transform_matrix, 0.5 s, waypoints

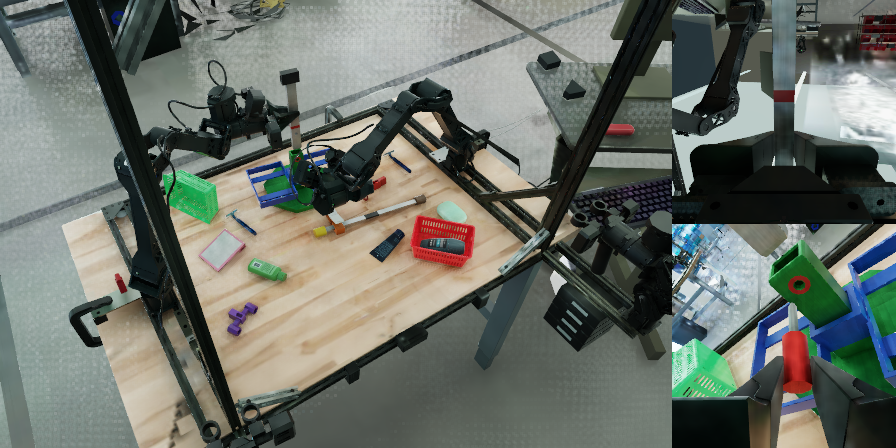R 94 0 124, 91 23 -36, -8 -73 -67, 15. L 183 -20 266, -18 -98 2, 98 -18 0, 14. Camera -791 462 1036, 57 -36 -74, -53 -85 0
right matrix: 0.414 -0.083 0.906 0.094 -0.641 -0.733 0.226 0.000 0.646 -0.675 -0.357 0.124; gripper: 0.015
left matrix: -0.008 0.984 -0.176 0.183 -0.022 -0.176 -0.984 -0.020 -1.000 -0.004 0.023 0.266; gripper: 0.014

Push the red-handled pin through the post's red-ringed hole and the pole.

right matrix: 0.398 -0.127 0.909 0.103 -0.684 -0.701 0.201 -0.007 0.611 -0.702 -0.366 0.121; gripper: 0.000
left matrix: -0.009 0.984 -0.176 0.183 -0.022 -0.176 -0.984 -0.020 -1.000 -0.005 0.023 0.266; gripper: 0.000
